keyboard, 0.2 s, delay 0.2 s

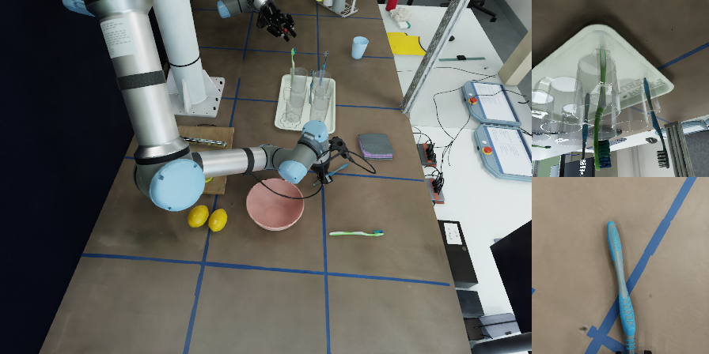R 225 971 667, 23 97 11, 42 0 -91, 22. L 119 771 1302, 64 46 -61, 72 -7 69, 42. Camera 985, 1 82 57, 100 -1 0

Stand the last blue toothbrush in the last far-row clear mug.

R> d1 r3 w1 x1 L> x1
